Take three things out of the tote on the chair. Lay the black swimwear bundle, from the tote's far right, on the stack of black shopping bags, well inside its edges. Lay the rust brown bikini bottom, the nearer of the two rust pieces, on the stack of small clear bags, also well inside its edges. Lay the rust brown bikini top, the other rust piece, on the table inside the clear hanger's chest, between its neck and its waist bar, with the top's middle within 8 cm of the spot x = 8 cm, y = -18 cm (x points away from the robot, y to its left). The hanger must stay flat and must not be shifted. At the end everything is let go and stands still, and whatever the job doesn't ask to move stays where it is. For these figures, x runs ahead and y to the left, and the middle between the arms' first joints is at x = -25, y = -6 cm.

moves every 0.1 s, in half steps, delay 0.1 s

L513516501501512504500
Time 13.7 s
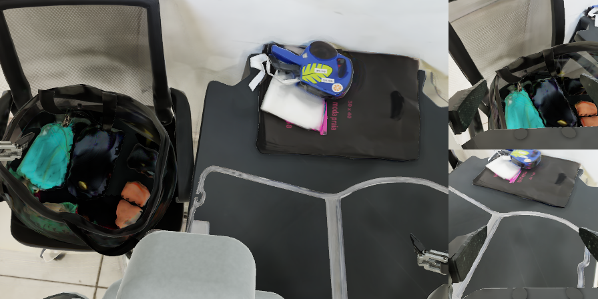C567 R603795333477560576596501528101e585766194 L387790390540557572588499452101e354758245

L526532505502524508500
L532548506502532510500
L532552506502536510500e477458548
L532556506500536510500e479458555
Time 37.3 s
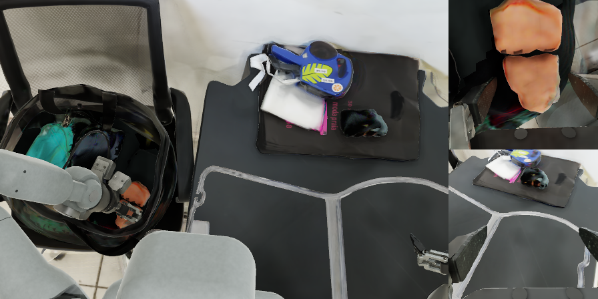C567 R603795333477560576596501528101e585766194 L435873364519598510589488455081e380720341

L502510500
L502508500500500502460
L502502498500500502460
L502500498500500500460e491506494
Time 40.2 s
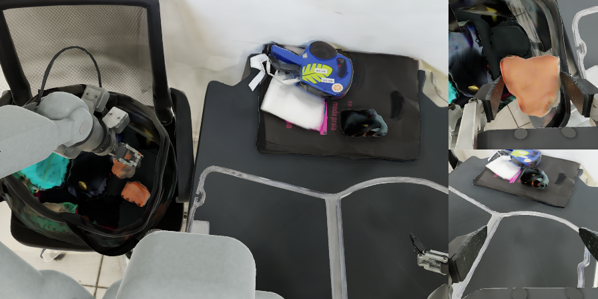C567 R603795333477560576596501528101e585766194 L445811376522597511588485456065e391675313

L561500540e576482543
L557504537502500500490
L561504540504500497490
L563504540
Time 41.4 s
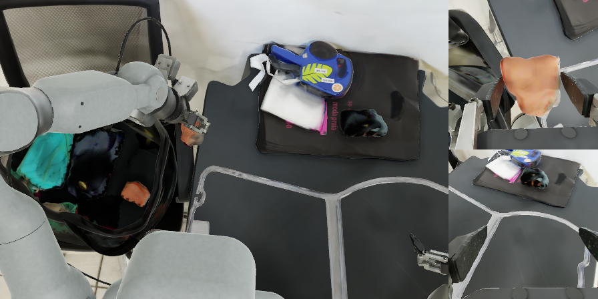C567 R603795333477560576596501528101e585766194 L483813397529595514588479457065e414681336

L565506540504500497490e509544543
L563508538e495554544
L567508537503498493490
L569508539503498493490
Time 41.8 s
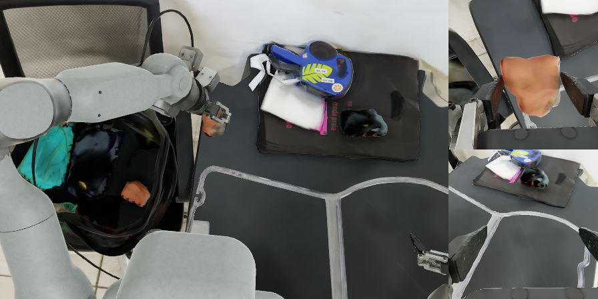C567 R603795333477560576596501528101e585766194 L498815404532594516588478457065e417690344

L565510538503500495490e510554539
L565512540503500495490e501566543
L567514537502498491490
L565512538503498493490
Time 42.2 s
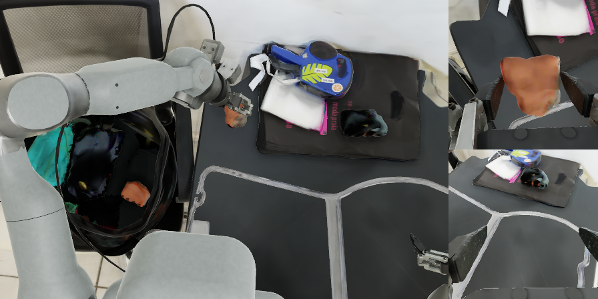C567 R603795333477560576596501528101e585766194 L509817410534592517587475457065e420699351

L563514538503498495490e519562533
L565516540503498493490e513574534
L565518536502498491490
L563518536503498493490
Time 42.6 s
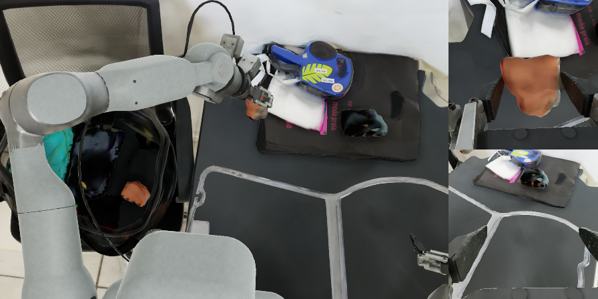C567 R603795333477560576596501528101e585766194 L523821417539590519586472457065e426712357

L565516538503498493490e530568524
L561518538503498495490e523578524
L562526534503496493490
L562530534502496491490
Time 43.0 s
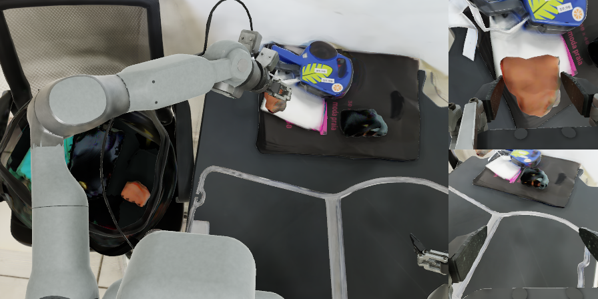C567 R603795333477560576596501528101e585766194 L533824423541589521585470457065e431722361

L554532532503498493490e533572512
L528520525e512564508
L521522512
L519526512
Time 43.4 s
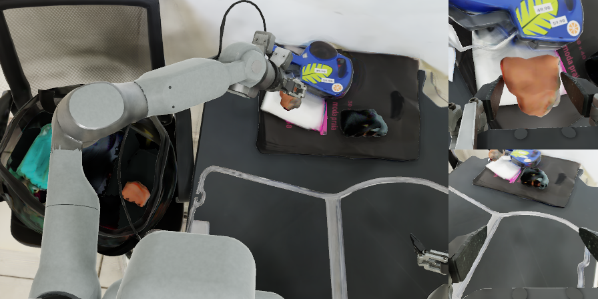C567 R603795333477560576596501528101e585766194 L542829428544587522585468458065e437734363

L517530511
L510526510e513536501
L504518511e506532501
L505514505
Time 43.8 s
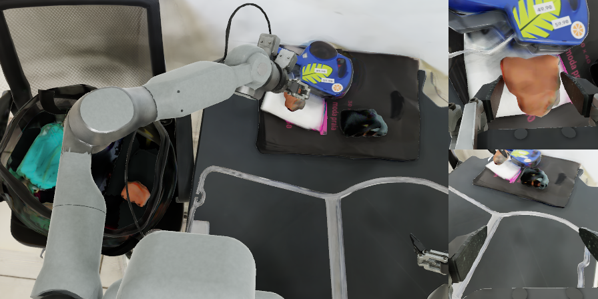C567 R603795333477560576596501528101e585766194 L545834429544587522585468458065e440739363

L505512505
L505514505
L503516505
L501516506
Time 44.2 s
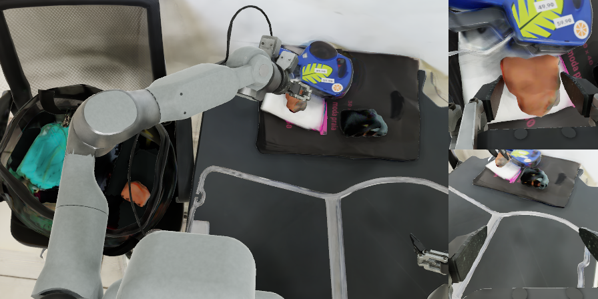C567 R603795333477560576596501528101e585766194 L546837430545587522585467458065e441742363

L501512504
L501504504
L499502504
L499500504
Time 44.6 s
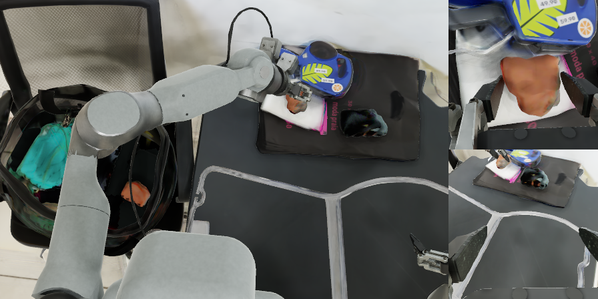C567 R603795333477560576596501528101e585766194 L547838430545587522585467458065e442743363

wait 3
L498500502500500500517
L498500500500500500517
L498500500500500500516
L500502500500500500505
